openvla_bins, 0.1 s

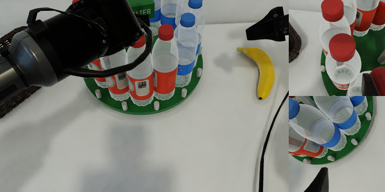R 244 -129 468, -50 4 87, 84 -21 49, 100. L -73 -134 473, -13 -22 97, 98 -18 9, 29. Camera 587, -4 -54 -84

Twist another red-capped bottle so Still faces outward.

128 128 128 128 128 128 255 128 131 132 127 127 126 53
